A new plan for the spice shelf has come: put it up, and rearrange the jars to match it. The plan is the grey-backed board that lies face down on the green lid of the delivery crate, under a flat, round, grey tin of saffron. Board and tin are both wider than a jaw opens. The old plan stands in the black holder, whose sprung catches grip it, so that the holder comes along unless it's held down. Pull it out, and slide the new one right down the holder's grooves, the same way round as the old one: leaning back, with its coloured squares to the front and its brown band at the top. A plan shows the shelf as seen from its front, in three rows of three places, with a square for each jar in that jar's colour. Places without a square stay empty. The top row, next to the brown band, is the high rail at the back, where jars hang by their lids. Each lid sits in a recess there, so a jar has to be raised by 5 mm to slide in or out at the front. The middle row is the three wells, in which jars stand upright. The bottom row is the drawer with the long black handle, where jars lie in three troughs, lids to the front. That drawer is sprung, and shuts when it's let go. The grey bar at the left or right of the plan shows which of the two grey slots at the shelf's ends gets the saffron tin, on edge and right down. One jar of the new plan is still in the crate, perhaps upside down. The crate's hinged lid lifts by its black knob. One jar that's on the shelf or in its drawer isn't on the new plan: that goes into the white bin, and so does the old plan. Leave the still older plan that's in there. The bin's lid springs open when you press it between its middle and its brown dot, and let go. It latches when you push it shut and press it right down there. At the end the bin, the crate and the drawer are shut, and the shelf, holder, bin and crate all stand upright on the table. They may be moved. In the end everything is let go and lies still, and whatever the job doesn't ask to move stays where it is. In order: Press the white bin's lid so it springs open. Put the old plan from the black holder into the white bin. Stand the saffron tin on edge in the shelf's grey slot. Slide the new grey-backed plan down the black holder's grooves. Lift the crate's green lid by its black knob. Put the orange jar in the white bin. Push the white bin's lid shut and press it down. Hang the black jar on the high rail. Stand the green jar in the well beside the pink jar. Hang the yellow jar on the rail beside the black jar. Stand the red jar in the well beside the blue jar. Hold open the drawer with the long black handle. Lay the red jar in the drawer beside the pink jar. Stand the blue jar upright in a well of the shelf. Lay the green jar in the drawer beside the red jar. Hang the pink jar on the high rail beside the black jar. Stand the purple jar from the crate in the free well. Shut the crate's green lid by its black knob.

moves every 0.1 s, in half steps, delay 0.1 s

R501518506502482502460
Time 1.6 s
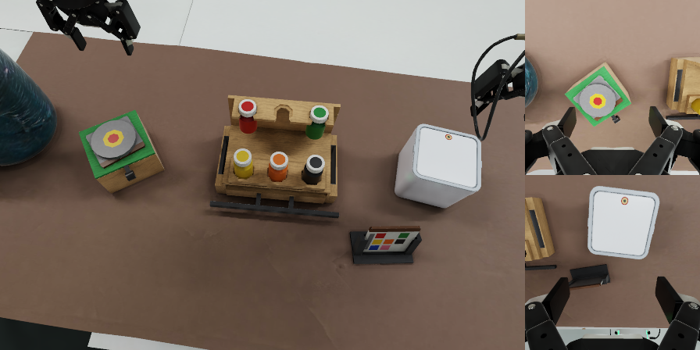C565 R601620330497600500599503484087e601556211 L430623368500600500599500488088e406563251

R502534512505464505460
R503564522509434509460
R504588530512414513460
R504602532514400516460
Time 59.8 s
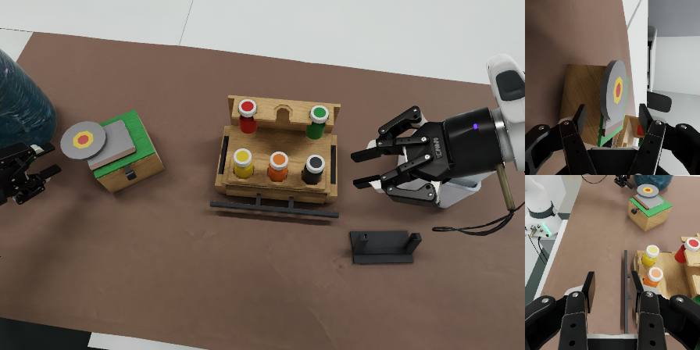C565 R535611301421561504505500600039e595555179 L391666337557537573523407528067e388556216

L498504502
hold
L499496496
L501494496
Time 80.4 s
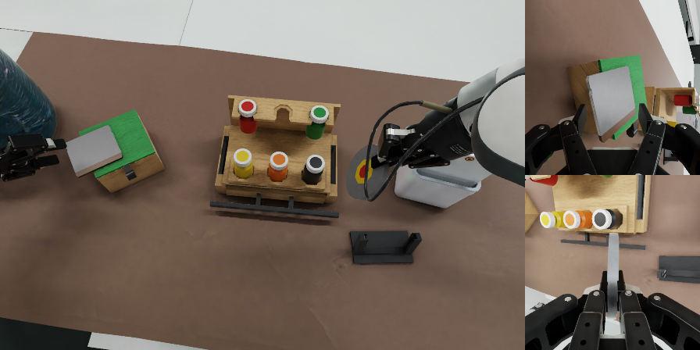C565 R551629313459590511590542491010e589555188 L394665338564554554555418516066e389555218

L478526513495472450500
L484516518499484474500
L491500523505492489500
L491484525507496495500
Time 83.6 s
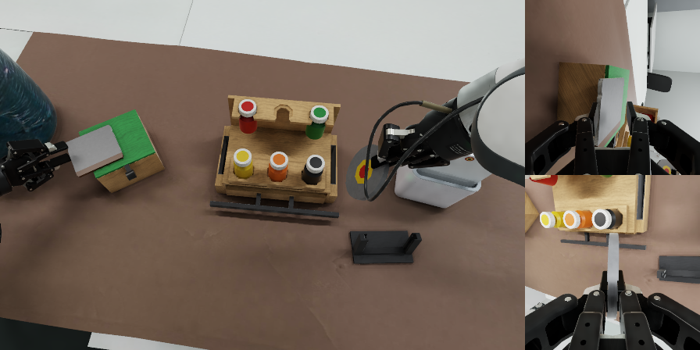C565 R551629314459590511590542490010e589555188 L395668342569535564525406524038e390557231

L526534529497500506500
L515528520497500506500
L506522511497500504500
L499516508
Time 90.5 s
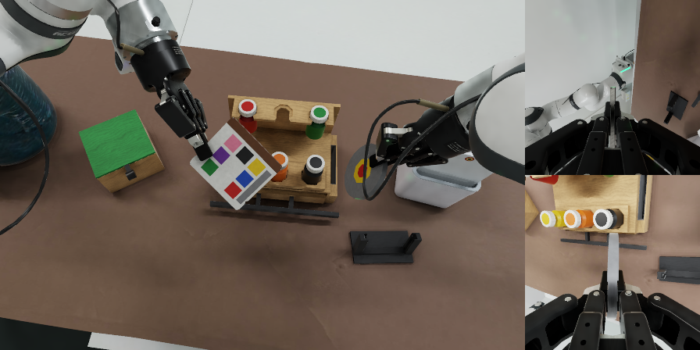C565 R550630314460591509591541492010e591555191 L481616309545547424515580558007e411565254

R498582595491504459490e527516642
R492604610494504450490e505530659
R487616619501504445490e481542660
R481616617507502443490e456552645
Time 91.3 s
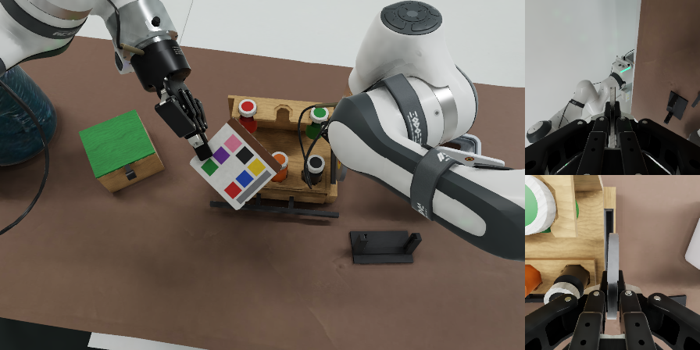C565 R546660337504600506600496491010e588563226 L481616309545547424515580558007e411565254

R508486533511502489490
R517476522509504491490
R516476516509502493490
R513480510507502493490
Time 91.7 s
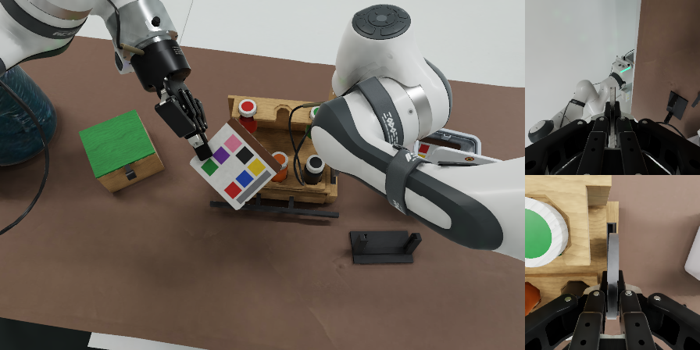C565 R545662341508599508599492491010e585566229 L481616309545547424515580558007e411565254

R511484509507502493490
R509486505505502493490
R504488501503502496490
R502492498
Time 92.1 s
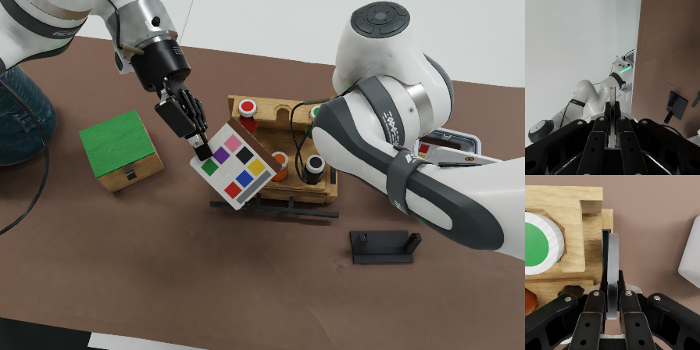C565 R547661343511599511599490490010e585566229 L481616309545547424515580558007e411565254

R501494494
R501496494
R503498494
R501500496
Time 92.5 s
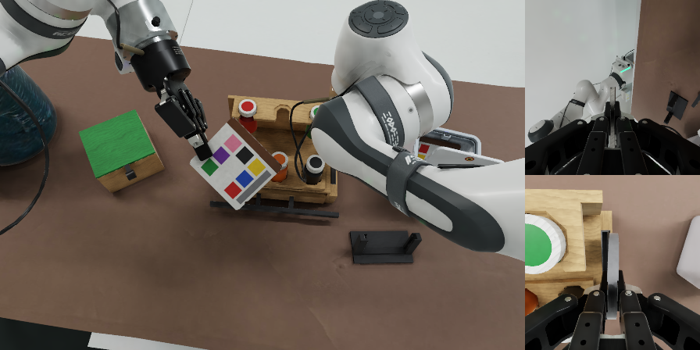C565 R547660343512599511599489490010e585566229 L481616309545547424515580558007e411565254

R501502496
R501502496
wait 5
R500508498
R498514498
R494518499
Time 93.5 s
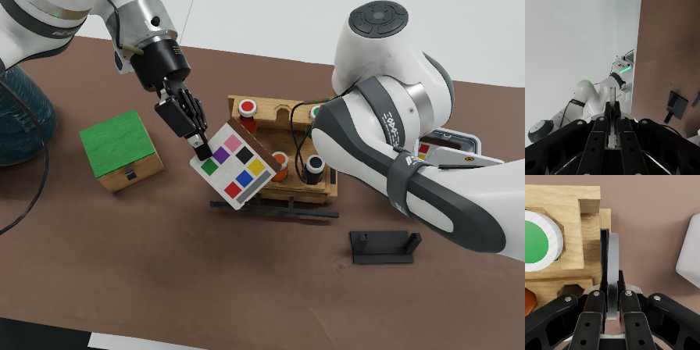C565 R547660342512599511599489490010e585566229 L481616309545547424515580558007e411565254

R490520501502498502490
R483516506
R477512509
R473508512
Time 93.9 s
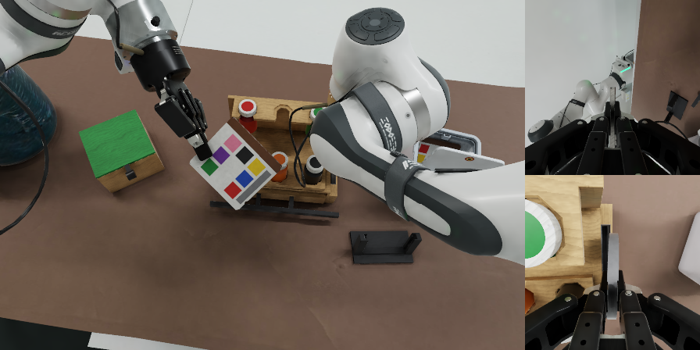C565 R546662341512599510599489490010e585566229 L481616309545547424515580558007e411565254

R472508514
R478508515
R484508518
R488516520
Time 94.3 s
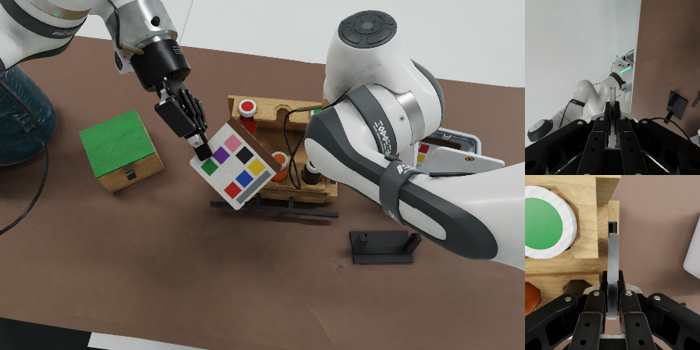C565 R544662340512599510599489491010e585566229 L481616309545547424515580558007e411565254

R493522521
R493530521503500504490
R494538519
R498540518503500508490
R501540520503500510490
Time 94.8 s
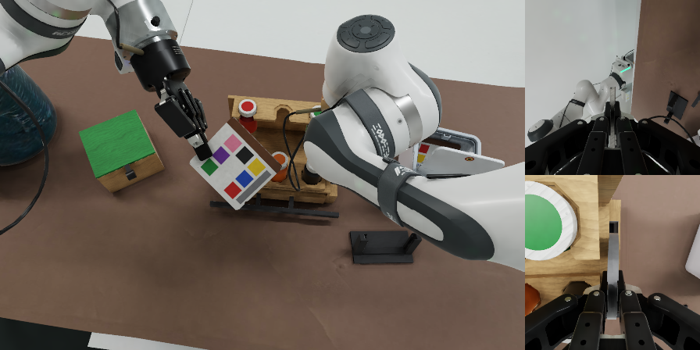C565 R543664340512599511599489491010e584566229 L481616309545547424515580558007e411565254

R504538518504502514490
R508534515502500516490
R510532513501500520490
R511528509499500522490
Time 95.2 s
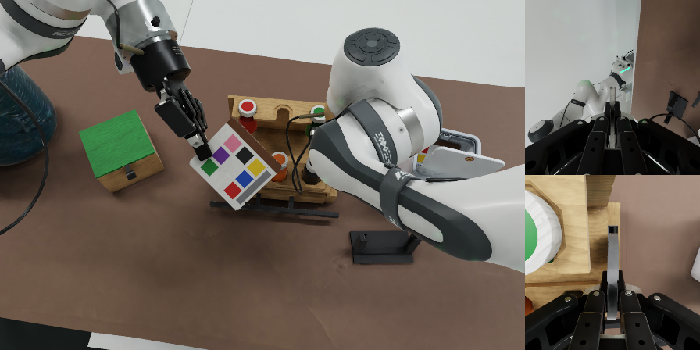C565 R545668341509599513599492490010e585566229 L481616309545547424515580558007e411565254

R509528507499500520490
R506528503500498516490
R504526501500498512490
R502526500499498510490
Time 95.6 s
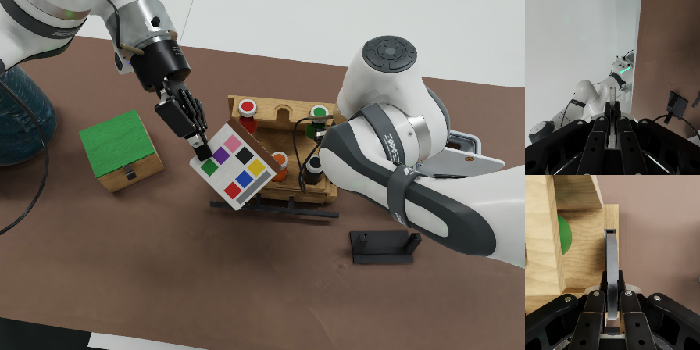C565 R547672342504599513599498490010e586566230 L481616309545547424515580558007e411565254

R500522500497498510490
R500522502497498510490
R501522504497500510490
R501524506497500510490
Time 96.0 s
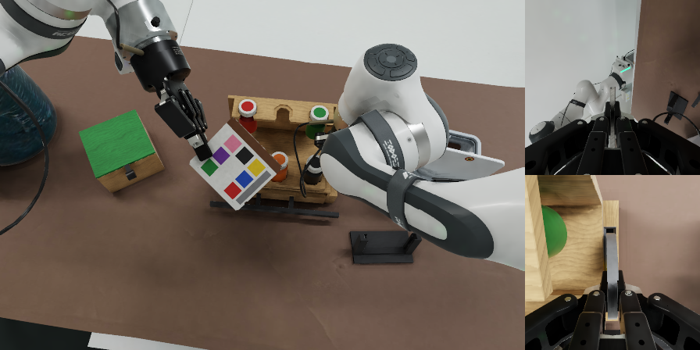C565 R547674342503599514599499490010e586566230 L481616309545547424515580558007e411565254

R501522506497500508490
R501520506497498508490
R501520506497498508490
R501518506497498508490
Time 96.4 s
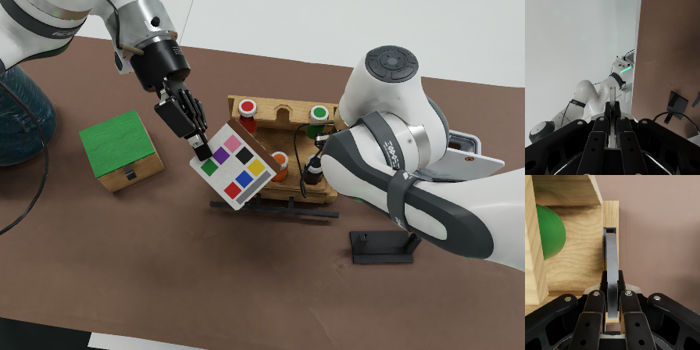C565 R547675342502599514599499490010e587566230 L481616309545547424516580558007e411565254

R501518504497500508490
R501518504497500508490
R501518504497500506490
R501516504
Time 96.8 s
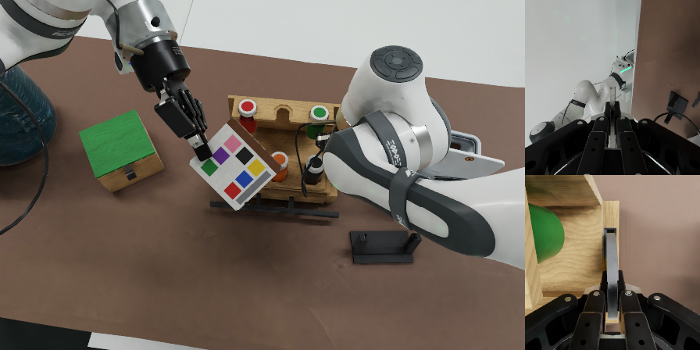C565 R547675342500599514600501490010e587566230 L481616309545547424516580558007e411565254

R501516504
R501516504
R501516504498500502525
R501516504498500502525
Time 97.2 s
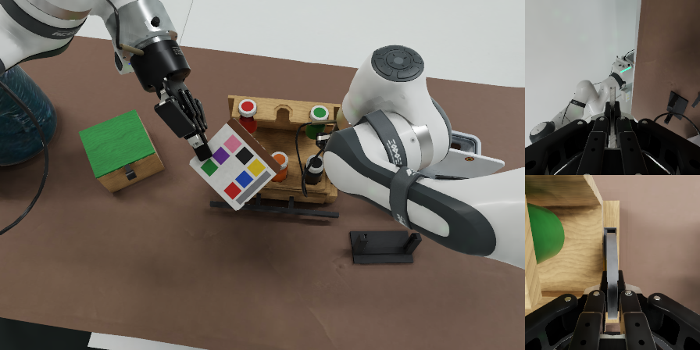C565 R547675342500599514599501490010e587566230 L481616309545547424516580558007e411565254

R501516504498500502525
R497512506499500504516
R491500509
R489492508
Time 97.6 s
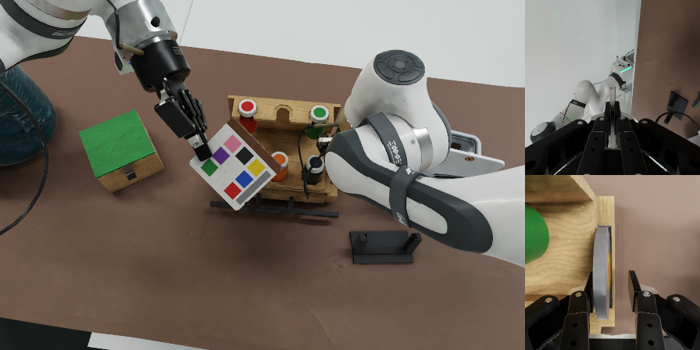C565 R548678341499599512599502490035e587566231 L481616309545547424516580558007e411565254

R489488508
R491488505
R495490505
R498494502
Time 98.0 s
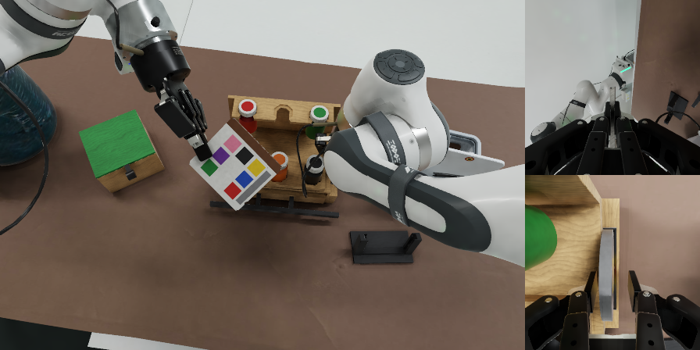C565 R547678342498599513599503490035e587567231 L481616309545547424516580558007e411565254

hold
hold
R502472498
R502446498
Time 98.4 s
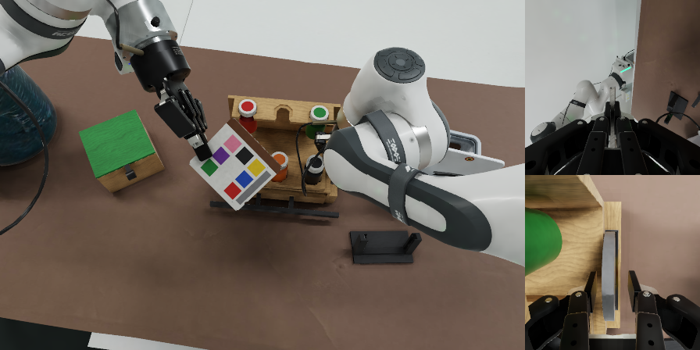C565 R547677343498599513599503490035e587566231 L481616309545547424516580558007e411565254

R492408487497490506500
R484380474494482515500
R478360456491468527500
R475352445489460536500
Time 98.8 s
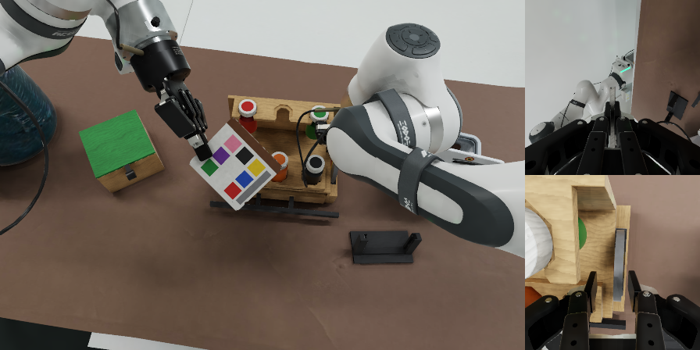C565 R544665342492599510600509496035e588565228 L481616309545547424516580558007e411565254

R474352439487454542500
R472356439487454542500
R470360441487454542500
R468364444488454544500
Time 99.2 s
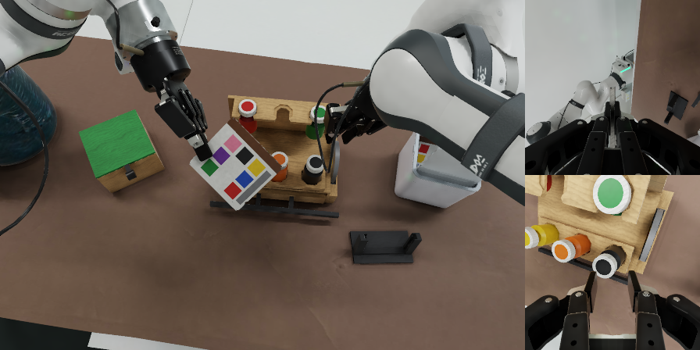C565 R538642334468595499593532518035e593561221 L481616309545547424516580558007e411565254

R467366446490454546500
R467368448492454545500
R467368450494458547500
R465370450496460549500
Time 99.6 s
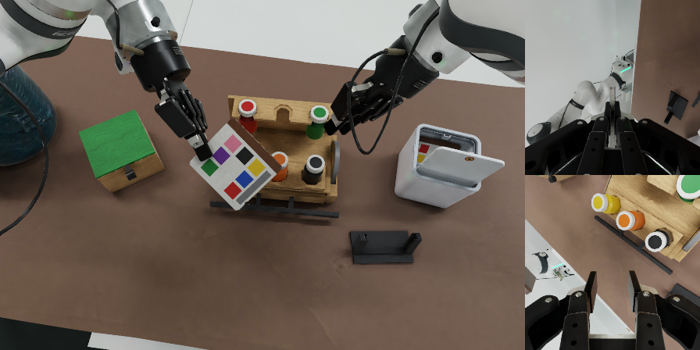C565 R532620325446583483574556537035e595560220 L481616309545547424516580558007e411565254

R452390456499460555500
R438412460500458561500
R416474475500462563500
R398526489500464561500
